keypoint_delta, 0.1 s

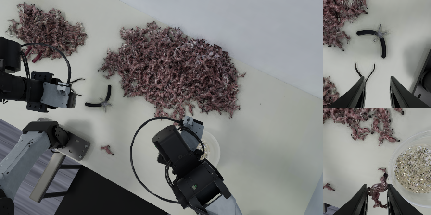R 38 632 -19, -12 96 26, 92 21 -33, 29. L -283 618 130, 36 93 8, -14 14 -98, 35. Camera 753, 0 99 15, 100 0 0

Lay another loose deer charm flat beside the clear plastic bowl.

R498507457504505485491502483 L500500500499501496501499504
